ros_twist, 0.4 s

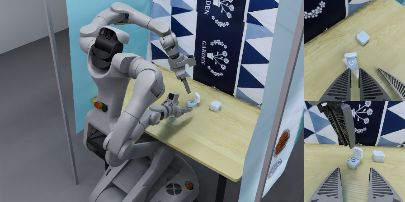R 266 -81 59, 91 14 -39, 15 -99 0, 85. L 334 -49 120, 28 -21 -94, -61 -79 0, 23. Base. Camera -1090 -1084 1239, 61 56 -56, 68 -73 0

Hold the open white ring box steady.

right_twist: {linear: {x: 0.012, y: 0.003, z: -0.005}, angular: {x: 0.00, y: -0.01, z: 0.00}}
right_gripper: {position: 0.085}
left_twist: {linear: {x: 0.004, y: -0.003, z: -0.004}, angular: {x: 0.01, y: 0.03, z: 0.02}}
left_gripper: {position: 0.022}
cmd_vel: {linear: {x: 0.003, y: 0.000}, angular: {z: 0.000}}
